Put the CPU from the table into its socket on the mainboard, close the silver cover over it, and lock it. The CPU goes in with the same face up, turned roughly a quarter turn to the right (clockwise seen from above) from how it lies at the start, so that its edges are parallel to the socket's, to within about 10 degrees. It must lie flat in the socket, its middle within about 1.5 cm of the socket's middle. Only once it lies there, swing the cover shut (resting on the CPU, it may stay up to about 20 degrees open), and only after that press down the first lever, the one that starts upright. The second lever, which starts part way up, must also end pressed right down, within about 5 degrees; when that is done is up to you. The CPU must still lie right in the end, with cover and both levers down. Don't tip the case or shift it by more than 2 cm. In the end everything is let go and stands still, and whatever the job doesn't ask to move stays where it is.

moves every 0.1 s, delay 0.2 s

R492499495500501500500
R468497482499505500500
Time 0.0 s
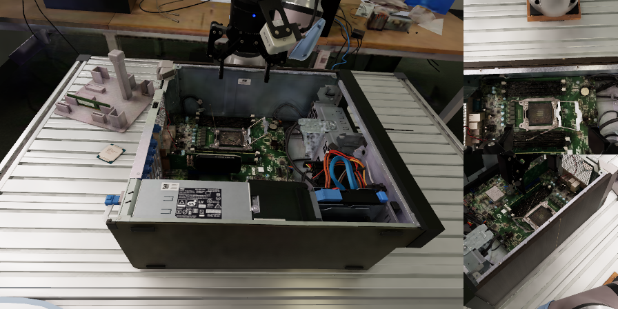C547 R513577375499599510600501498087

R433494466497511500500
R398493459495516500500
R373495464495518500500
R360500477495518500500
R363504493495517501500
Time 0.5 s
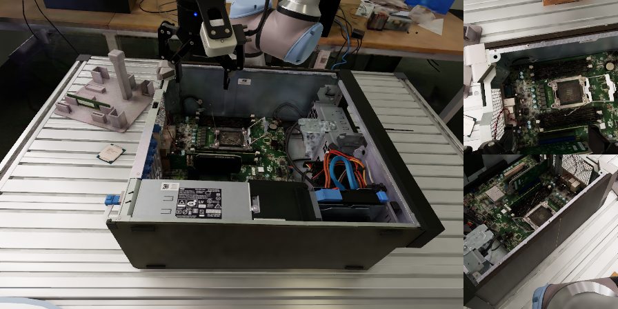C547 R480575362501600505598501480087

R384506505496514501500
R423504509498509501500
R465502505499504500500
R491500501
hold
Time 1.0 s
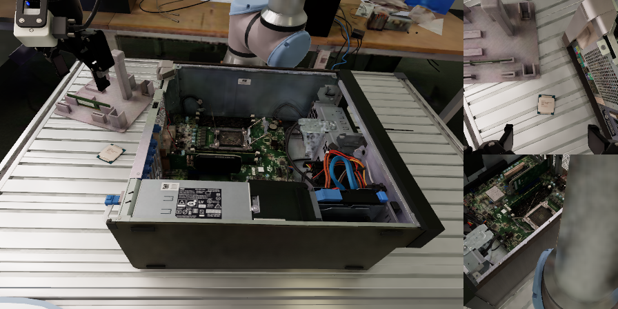C547 R435576363500600500592500462087

hold
hold
R499507499
R497525496
R496549494500502500500
R498569494
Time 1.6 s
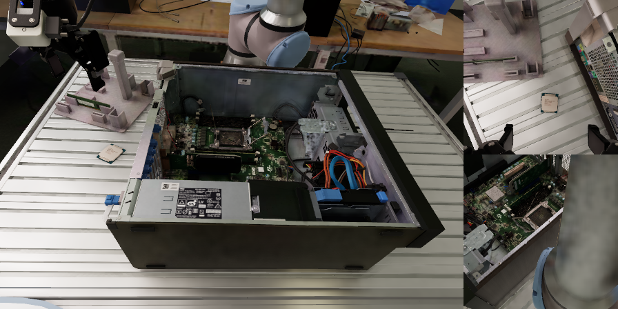C547 R434579362500600500592500462087

R503579496500503500500
R508581499
R511574501500503500500
R512560503
R510538503
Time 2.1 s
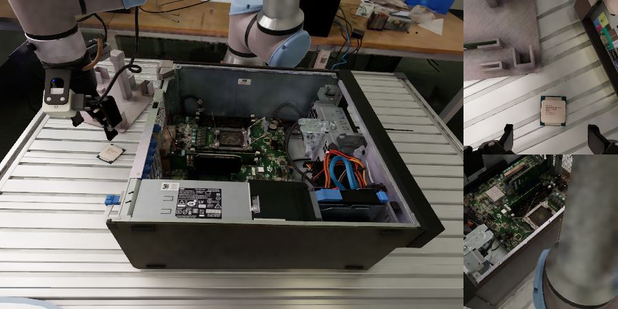C547 R435613361500600500591500459087

R506517502
R502504500
hold
hold
hold
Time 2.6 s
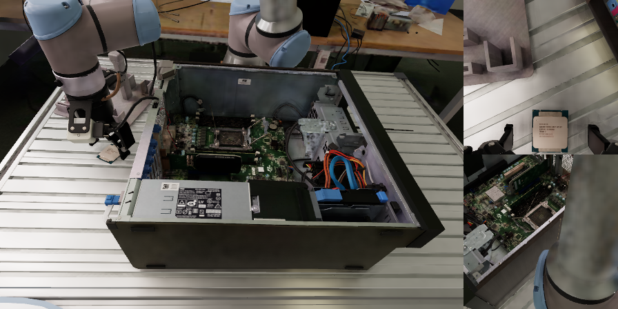C547 R437622361500600500590500457087

hold
R500502500500501499460
R500503500500501499460
R500502500500501500460
R500501500500500500460
R500500500500500500475
R500500500500500500483
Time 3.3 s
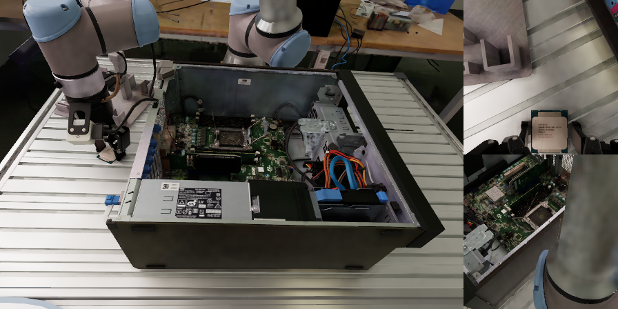C547 R437623361500600500590500457046

R500500501500500500487
R499500500500500500487
R500489501500508500487
R500479500501516500490
R499457500500522500490
R499444499500521500490
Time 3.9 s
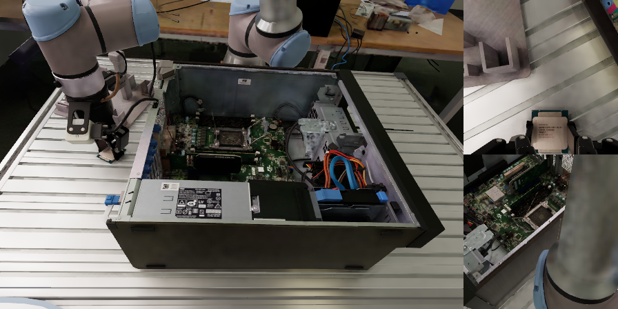C547 R438620361500600500586500449043

R499434500500521501490
R500435499500521501490
R505436501500522501490
R510437502499522500490
R523442506500522500490
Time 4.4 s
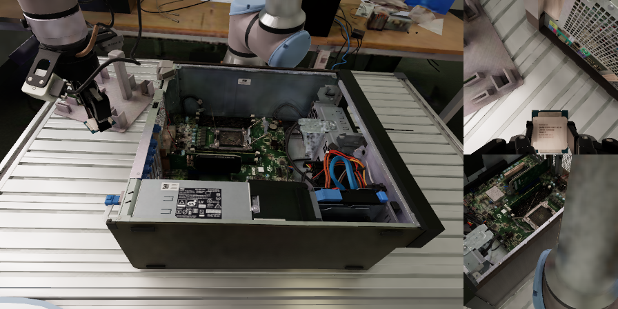C547 R438593361500600500564500423043

R533448508500521500490
R545456511500521500490
R549462512500521500490
R554466512500522500490
R554467513500522500490
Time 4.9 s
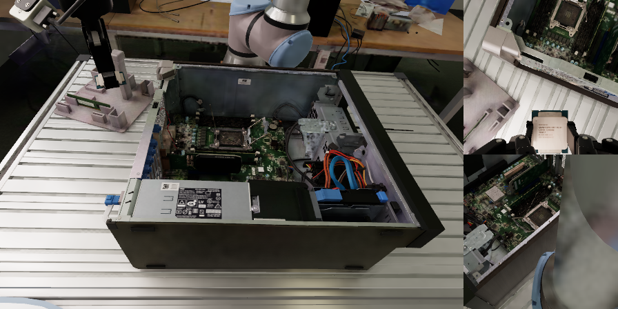C547 R453570365500600500534500406043

R547470511499521500490
R539475510500521500490
R522486505500513500490
R509494502500506500490
hold
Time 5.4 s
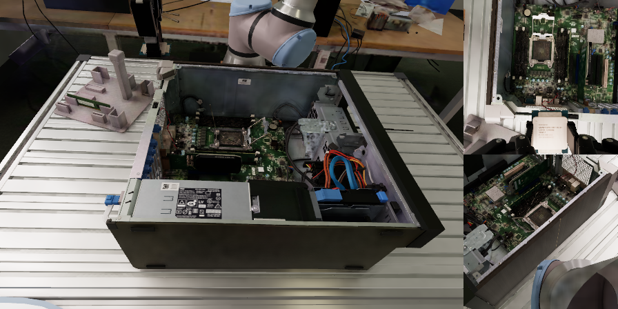C547 R473558370501600500501500400043

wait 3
R504506499
R515525495
R532551493
R548573494
R559584500
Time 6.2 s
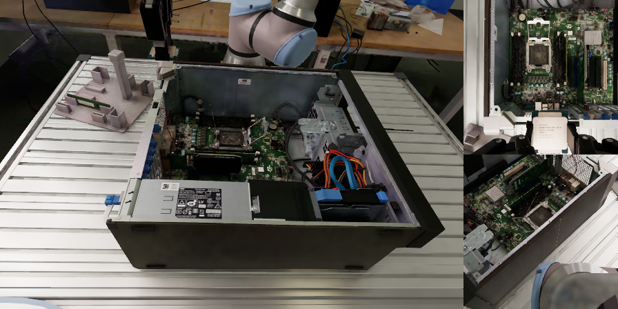C547 R478566368500600500501500400043

R565584508
R563576516
R553560520
R535538516
R516517508
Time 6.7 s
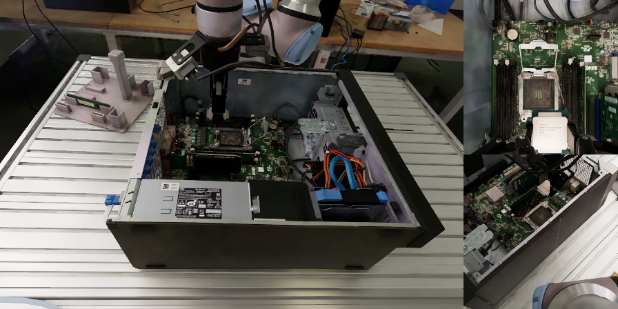C547 R505601372500600500501500400043

R504504502
hold
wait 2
R500512500
R500534500
R500542500
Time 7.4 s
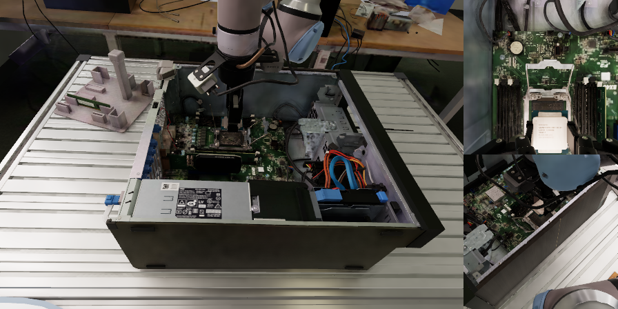C547 R509606374500600500501500400043

R501527501
R500508501
hold
hold
hold
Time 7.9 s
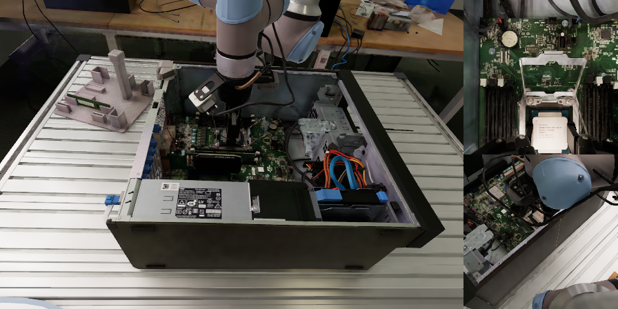C547 R509616374501600500501500400043

hold
R500501500
hold
R500502500
hold
R500502500
R500502500
hold
R500500500
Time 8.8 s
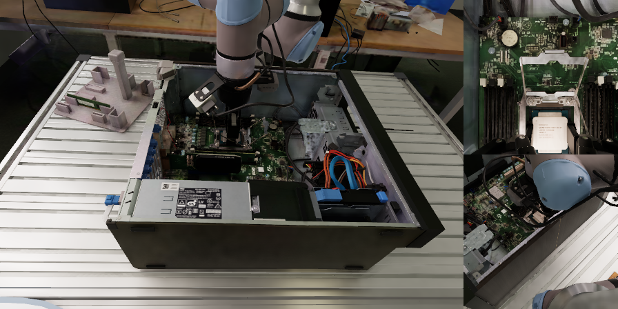C547 R509617374500600500501500400043

hold
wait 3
R500500500500500500514
R500500500500500500505
R500500500500500500505
hold
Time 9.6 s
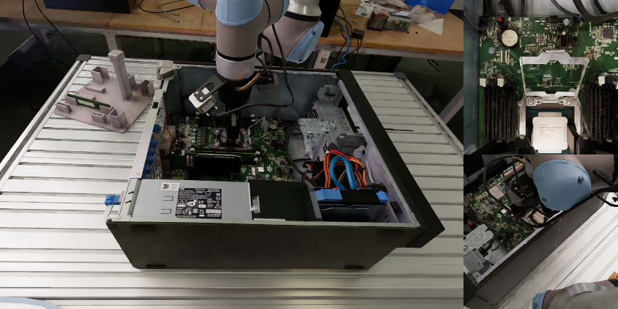C547 R509617374501600500501500400050

R501487500
R501474500
R507471500500508500500
R513479500500517500500
R520485500500523500500
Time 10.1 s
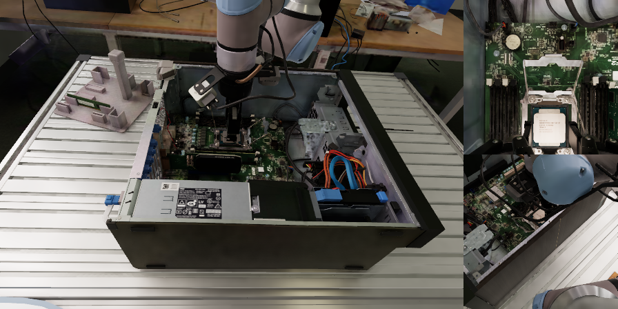C547 R509610374500600500500500400047

R523485500500523500500
R525485500500522500500
R526484500500522500500
R522489500500522500500
R518494501500523500500
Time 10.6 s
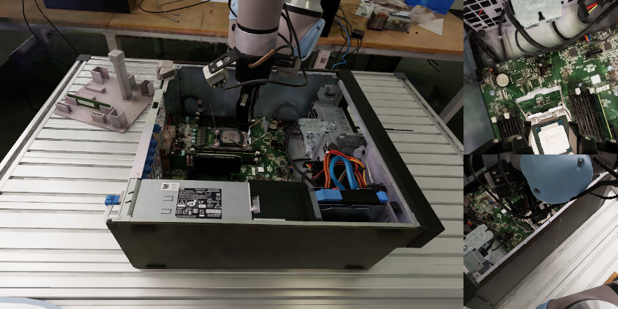C547 R520603374500600500464500407047

R514500501500523500500
R514502501500523500500
R512508501500522500500
R510512501500523500500
R506515501500514500500
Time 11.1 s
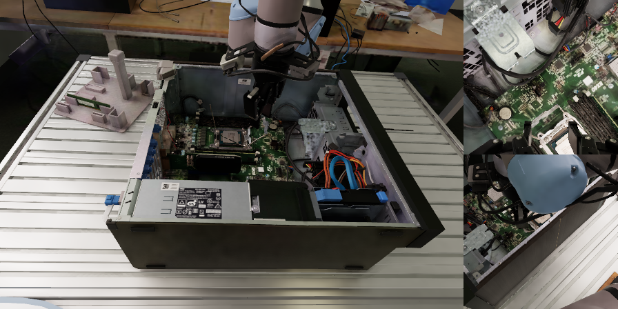C547 R527602374500600499433500426047

R503515501501506500500
R500514501
R498513501
R495505501
R492497501
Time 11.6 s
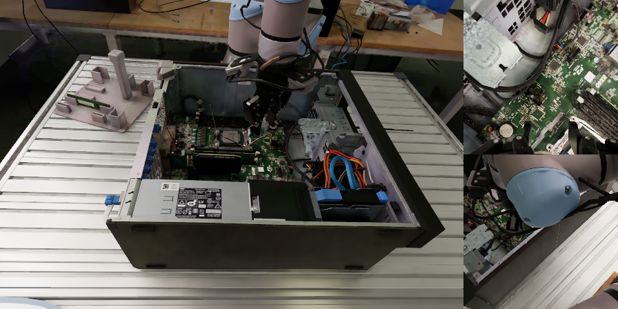C547 R528608374500600500424500434047

R490491501
R488490500
R487492500
R487493500
R486494500
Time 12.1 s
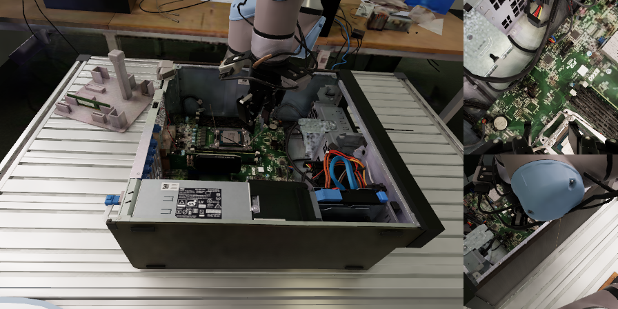C547 R523606374500600500424500434047

R486495500
R485497500
R485499500
R485502500
R486504499
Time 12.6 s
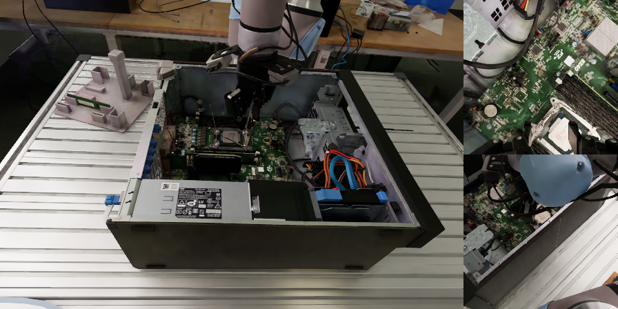C547 R517604374500600500424500434047

R487507499
R488508500
R489510501
R490511501
R489511501
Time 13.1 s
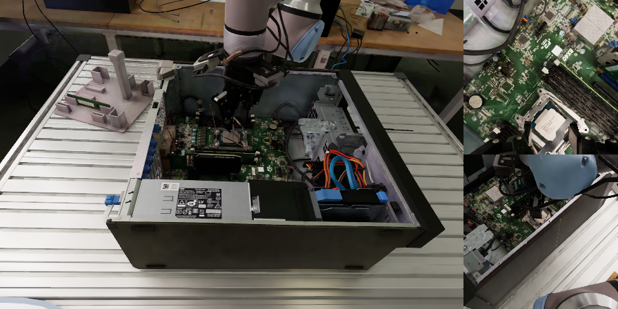C547 R510606374500600500424500434047

R489510501
R488505500500492500500
R487501500500484500500
R486495498500477500500
R485493497500477500500
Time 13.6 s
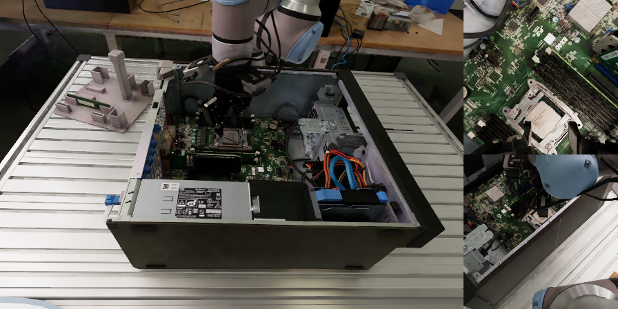C547 R505609374500600500431500428047

R486491495500477500500
R486491495500478500500
R486490494500478499500
R485490495500478499500
R485491497500477500500
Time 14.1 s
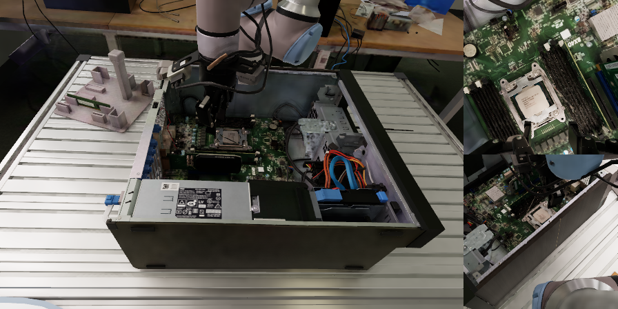C547 R498605372500600499461499408047

R485491500500477500500
R486492502500477500500
R486491503500478500500
R493495502500486500500
R497498501500495500500
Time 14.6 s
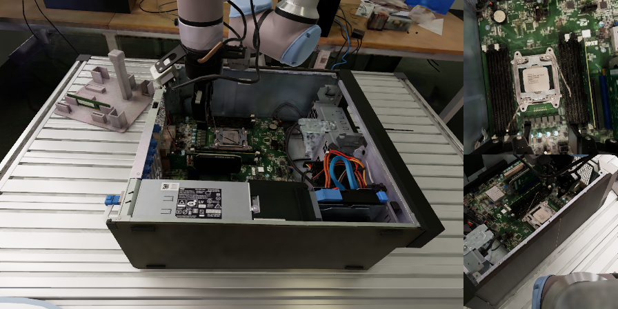C547 R492601371500600499497499400047

hold
hold
hold
hold
R500502501501500500532
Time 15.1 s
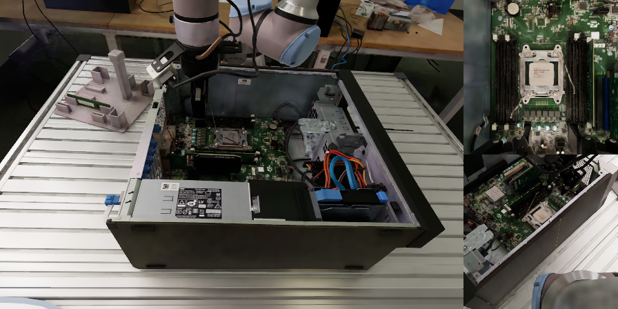C547 R491601372500600499501499400047

R500503502501499500532
R501506502500499500531
R502507502500500500518
R507507501500500500505
R512505501
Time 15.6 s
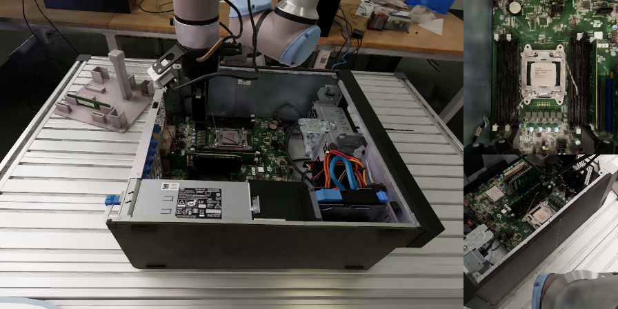C547 R491603372500600500502500400080

R515503501
R515501500
R514500500
R514500500
R514501500
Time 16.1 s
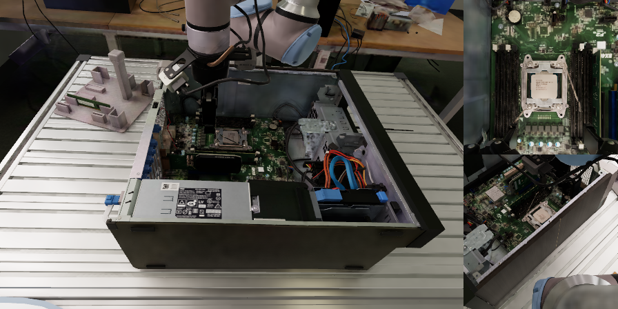C547 R497604372501600500502500400079

R515502500
R515503500
R514503500499500501500
R514503500
R514503501
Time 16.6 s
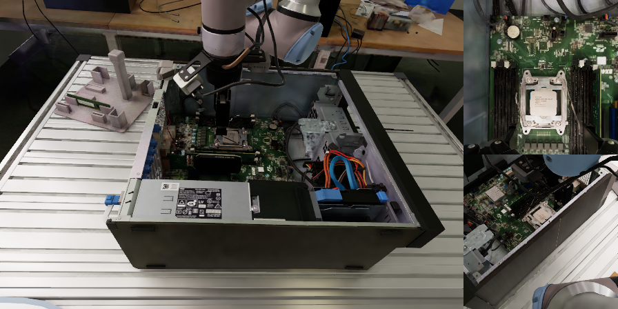C547 R504605372500600500502500400079

R514505501499500500500
R513506501
R513507500
R512508500
R510511500499500500500
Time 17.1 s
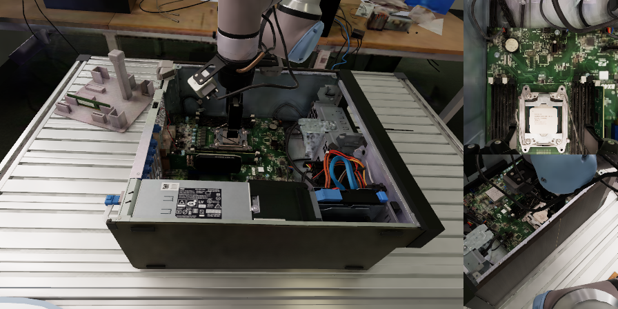C547 R510607373500600498502498400079

R509512500
R507513500
R505514500499500499500
R502515500
R501515499
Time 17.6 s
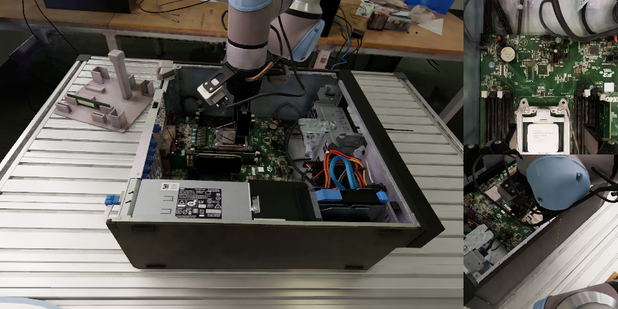C547 R513613372500600497502497400079

R501512499
R501510500
R501506500
R500505501
hold
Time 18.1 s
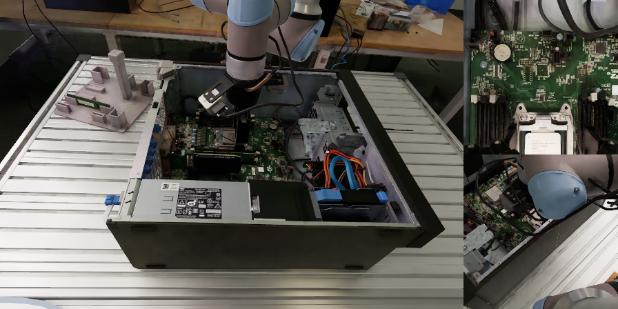C547 R514618372500600496502496400079

hold
R499489500
R497479500
R488469500501500500500
R480469500502500500500
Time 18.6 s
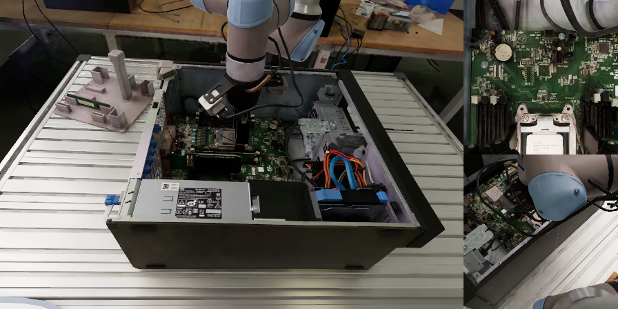C547 R513615373500600497502497400079

R473472503503500501500
R471477506
R477492505
R484503502501500500500
R491512500
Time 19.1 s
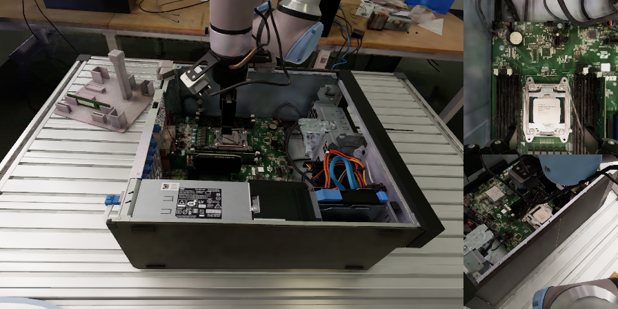C547 R503604374500600500502500400079

R492512501
R492513501
R493513501501500500500
R494514502
R495514502502500500500
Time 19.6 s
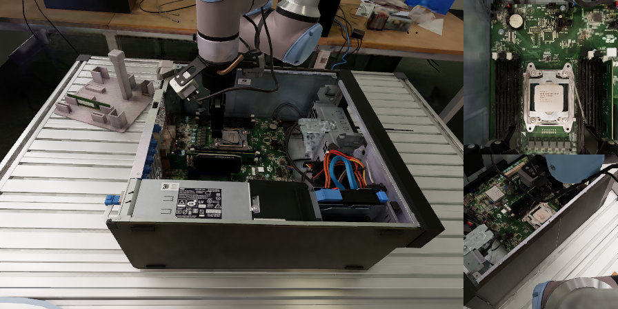C547 R499610374500600501502501400079

R495515502
R496515502
R498513502
R500510502
R500507501
